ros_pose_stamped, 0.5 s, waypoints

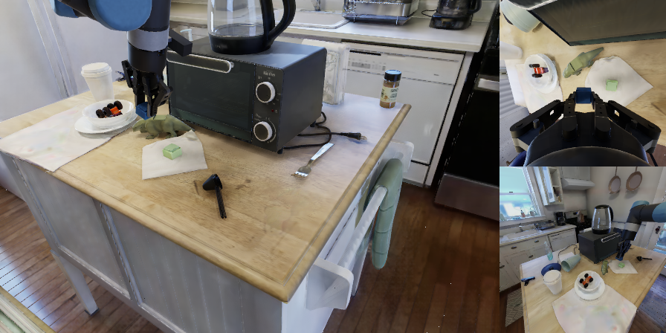R 488 25 124, 4 35 -93, -8 -93 -36, 30. Camera 10 -547 411, 71 44 -55, 51 -86 -4
pose: {position: {x: 0.4885, y: 0.0249, z: 0.1237}, orientation: {x: -0.983, y: 0.043, z: -0.014, w: 0.180}}
gripper: {position: 0.0297}

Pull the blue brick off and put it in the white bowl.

pose: {position: {x: 0.5155, y: 0.2019, z: 0.1144}, orientation: {x: -0.999, y: 0.019, z: 0.015, w: 0.030}}
gripper: {position: 0.0002}
